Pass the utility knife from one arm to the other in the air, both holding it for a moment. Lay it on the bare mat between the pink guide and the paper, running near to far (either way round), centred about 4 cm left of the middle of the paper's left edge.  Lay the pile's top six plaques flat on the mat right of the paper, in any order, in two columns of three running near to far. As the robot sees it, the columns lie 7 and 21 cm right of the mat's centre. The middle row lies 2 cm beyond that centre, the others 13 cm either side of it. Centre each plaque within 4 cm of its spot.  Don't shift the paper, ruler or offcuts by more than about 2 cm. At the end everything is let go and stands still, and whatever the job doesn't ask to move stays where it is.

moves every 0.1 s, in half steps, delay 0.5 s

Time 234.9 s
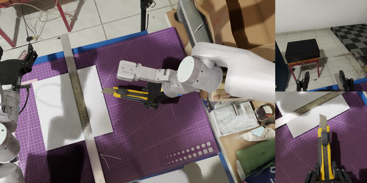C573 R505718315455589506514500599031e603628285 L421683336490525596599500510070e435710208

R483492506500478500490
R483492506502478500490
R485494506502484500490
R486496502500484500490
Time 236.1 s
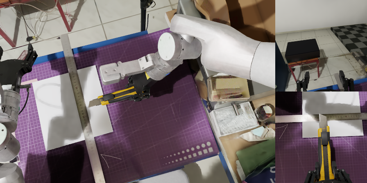C573 R496714316456589487470500596031e588623291 L421683336490525596599500510070e435710208

R494498501500492500490
R494498501500492500490
R494500501500492500490
R494500501500494500490
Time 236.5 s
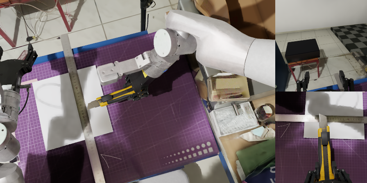C573 R495714317458589484465500594031e586622292 L421683336490525596599500510070e435710208

R496500502500494500490
R496500500500492500490
R494500499500492500490
R494500499500494500490
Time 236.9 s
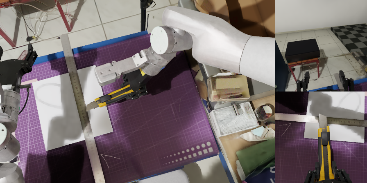C573 R493713317459589482459500591031e583622292 L421683336490525596599500510070e435710208

R494502499500494500490
R496502500
hold
hold
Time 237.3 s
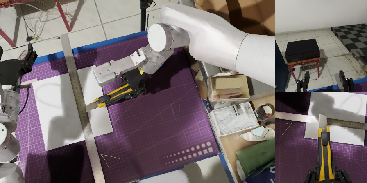C573 R492712317459589480455499589031e581622293 L421683336490525596599500510070e435710208

hold
hold
hold
hold
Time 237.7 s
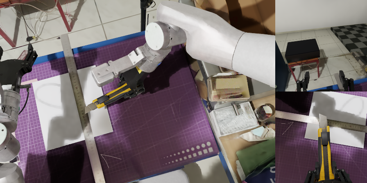C573 R491712317460589479452499588031e580622293 L421683336490525596599500510070e435710208

hold
L514496504502506502500e492498501
L551484514503522506500e471490505
L599476519503542510500e445478510
L633478513502558516500e422464514
L650496494498568522500e406450512
L645524466489574523500e398434509
L622552437483572524500e397422501
L586574413475566523500e402414493
